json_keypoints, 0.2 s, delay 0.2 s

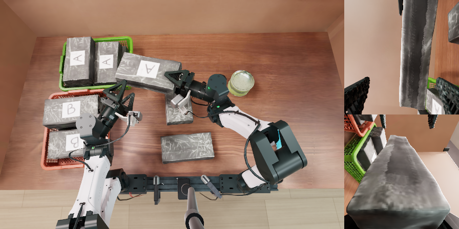R 364 53 255, 40 92 -1, 1 1 100, 48. L 313 193 270, 86 -51 0, -5 -8 -100, 88. Camera 15 26 913, 31 2 -95, 0 -100 -2
{"right": {"points": [315.9, -57.1, 256.0, 363.6, 52.7, 221.0, 364.1, 53.1, 289.1]}, "left": {"points": [209.6, 254.1, 270.2, 310.3, 189.0, 216.1, 315.8, 197.8, 323.8]}}

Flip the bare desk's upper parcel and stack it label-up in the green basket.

{"right": {"points": [315.8, -57.1, 255.9, 363.7, 52.8, 242.2, 363.9, 53.0, 267.5]}, "left": {"points": [244.1, 241.4, 251.9, 342.3, 172.8, 197.4, 346.5, 178.2, 305.3]}}
